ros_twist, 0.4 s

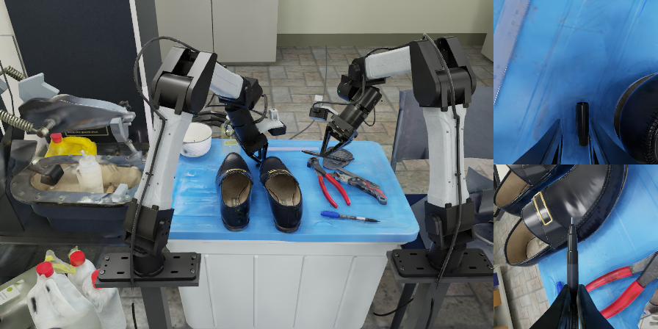R 291 -101 108, -32 60 -73, 72 -35 -60, 9. L 391 59 24, 9 -36 -93, -93 -35 5, 25. Camera -613 120 702, 82 -2 -57, -2 -100 0

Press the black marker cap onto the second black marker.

right_twist: {linear: {x: 0.000, y: 0.000, z: 0.000}, angular: {x: 0.00, y: 0.00, z: 0.00}}
right_gripper: {position: 0.000}
left_twist: {linear: {x: -0.002, y: -0.005, z: 0.001}, angular: {x: -0.01, y: 0.00, z: 0.00}}
left_gripper: {position: 0.024}
